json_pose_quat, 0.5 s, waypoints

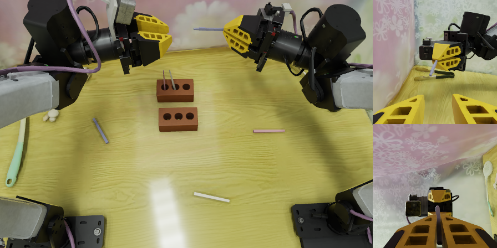R 340 -68 251, 38 92 5, -11 10 -99, 3. L 318 60 265, 20 -98 -1, -97 -20 12, 25. Camera -44 45 634, 43 -4 -90, -5 -100 2
{"right": {"position": [0.340, -0.068, 0.251], "rotation": [0.719, -0.665, 0.180, -0.089], "gripper": 0.003}, "left": {"position": [0.318, 0.060, 0.265], "rotation": [0.477, 0.575, -0.417, 0.518], "gripper": 0.025}}

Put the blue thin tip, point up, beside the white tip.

{"right": {"position": [0.395, -0.039, 0.239], "rotation": [0.550, -0.792, 0.021, -0.265], "gripper": 0.000}, "left": {"position": [0.223, 0.060, 0.195], "rotation": [0.376, 0.588, -0.487, 0.525], "gripper": 0.032}}
